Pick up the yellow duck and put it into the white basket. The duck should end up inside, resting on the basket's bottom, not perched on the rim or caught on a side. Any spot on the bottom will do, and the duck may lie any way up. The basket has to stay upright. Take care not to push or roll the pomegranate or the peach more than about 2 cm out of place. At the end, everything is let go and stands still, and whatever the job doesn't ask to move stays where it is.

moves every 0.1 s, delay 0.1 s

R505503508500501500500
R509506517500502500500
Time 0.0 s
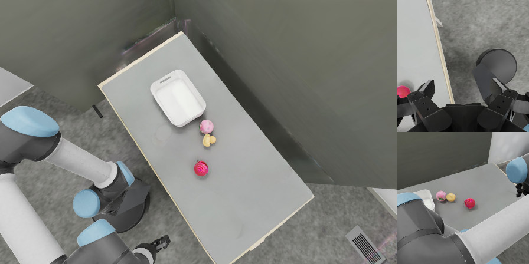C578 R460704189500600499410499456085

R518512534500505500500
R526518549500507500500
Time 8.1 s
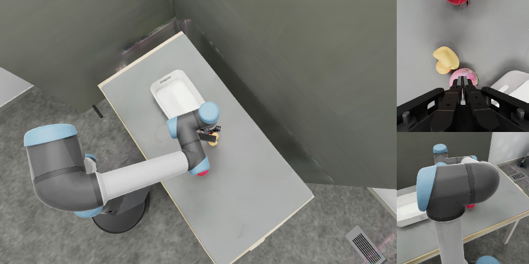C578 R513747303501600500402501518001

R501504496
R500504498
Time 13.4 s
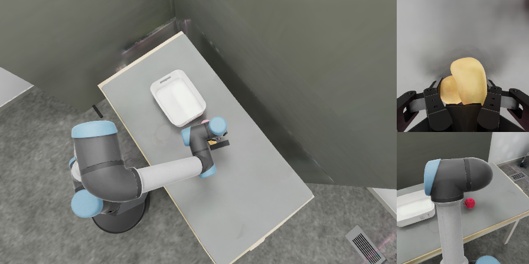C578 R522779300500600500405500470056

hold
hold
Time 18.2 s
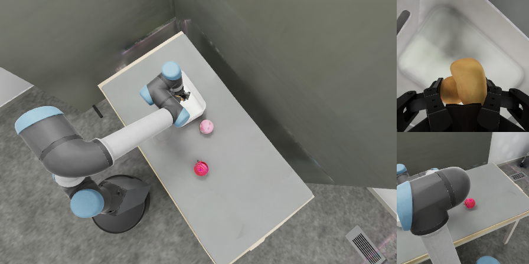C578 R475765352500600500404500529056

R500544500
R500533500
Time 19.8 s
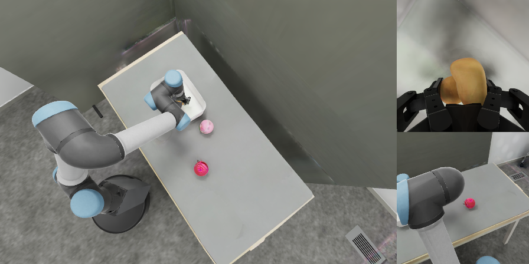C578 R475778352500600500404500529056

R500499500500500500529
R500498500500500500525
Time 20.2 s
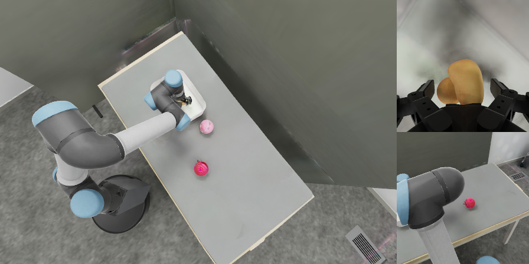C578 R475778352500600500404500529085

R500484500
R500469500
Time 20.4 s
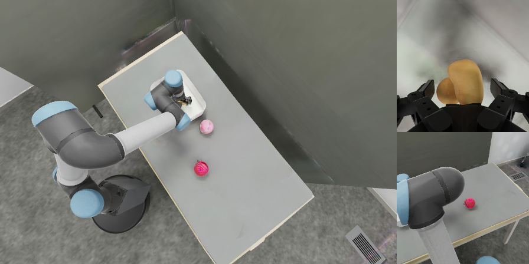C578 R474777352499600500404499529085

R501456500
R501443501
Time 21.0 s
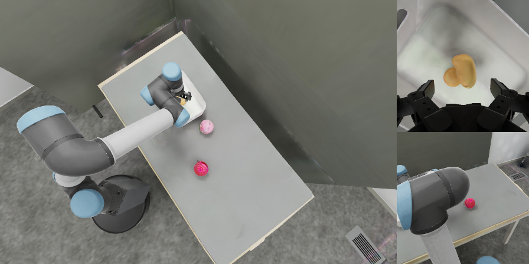C578 R475759352499600500404499529085

R500453500
R500464500
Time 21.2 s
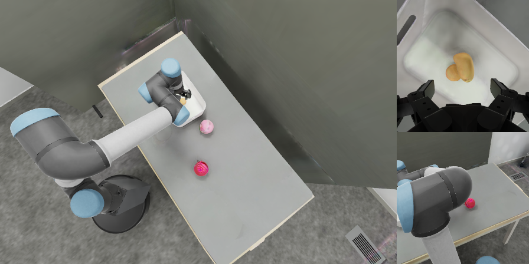C578 R475753352499600500404499529085

R501472500
R501479500
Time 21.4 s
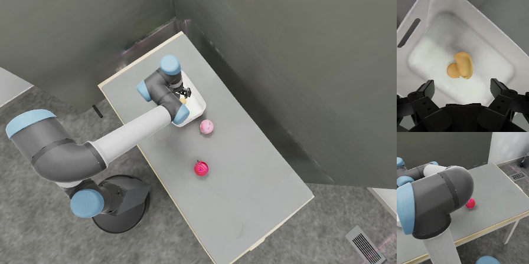C578 R474750352499600500404499529085

R501484501
R501489501
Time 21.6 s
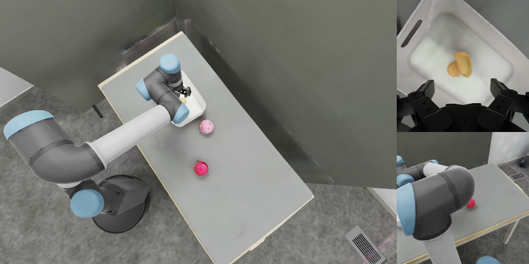C578 R474747352499600500404499529085

R501492501
R501494500
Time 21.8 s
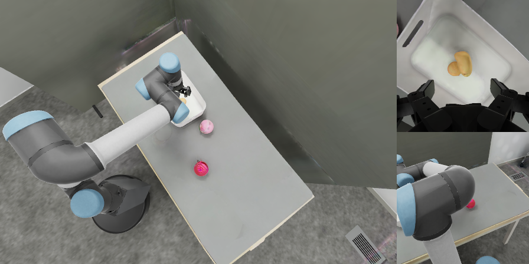C578 R475747352499600500404499529085

R500495500
R500496500
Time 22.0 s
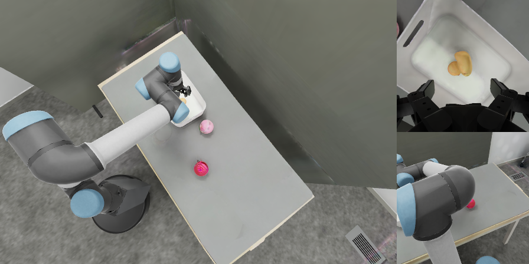C578 R475746352499600500404499529085

R500497500
hold
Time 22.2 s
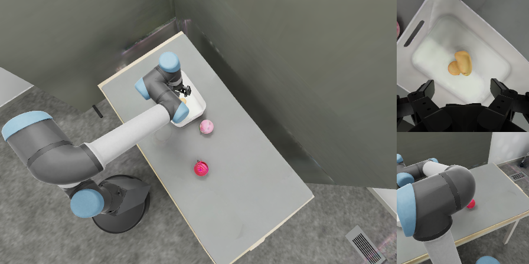C578 R475745352500600500404500529085

hold
hold
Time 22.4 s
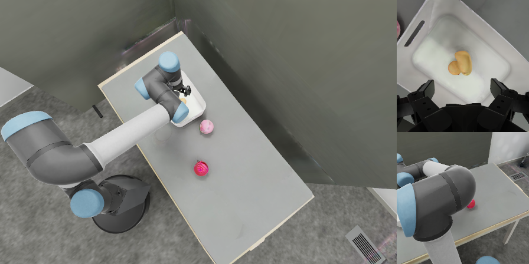C578 R475745352500600500404500529085

hold
hold
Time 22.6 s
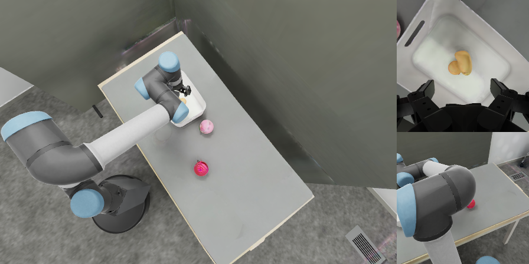C578 R475745352500600500404500529085

hold
hold
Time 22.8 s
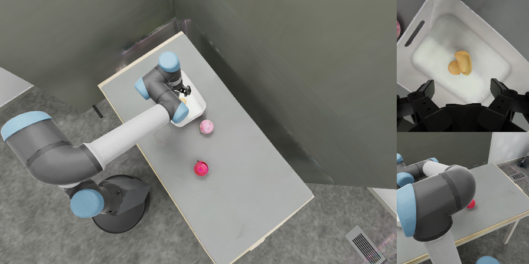C578 R475745352500600500404500529085

hold
hold
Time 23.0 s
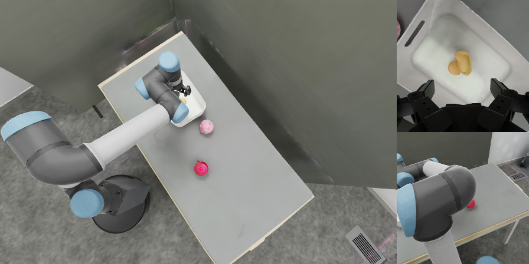C578 R475745352500600500404500529085

hold
hold
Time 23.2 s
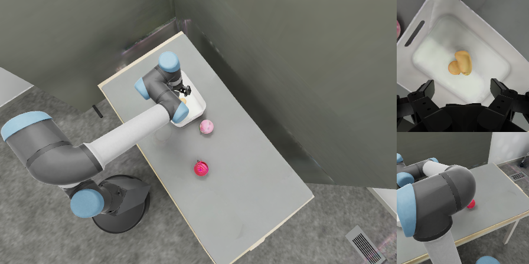C578 R475745352500600500404500529085

hold
hold
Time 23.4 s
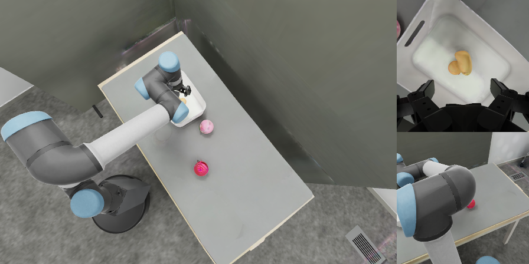C578 R475745352500600500404500529085

hold
hold
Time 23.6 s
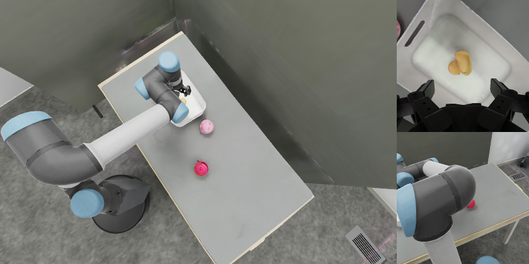C578 R475745352500600500404500529085

done
